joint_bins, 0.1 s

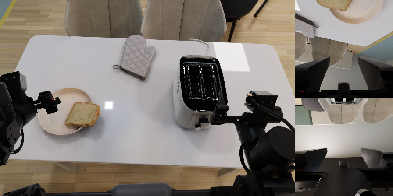R joints -3 1 0 -2 -2 1, 246 -256 356, 99 -2 -11, 2 100 4, 84. L joints 15 54 23 -7 13 -4, 287 294 290, 75 3 -66, -16 98 -13, 59. Camera -7 4 791, 50 -4 -86, -5 -100 2

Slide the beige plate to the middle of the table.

128 128 128 128 128 128 255 134 147 137 126 133 129 150
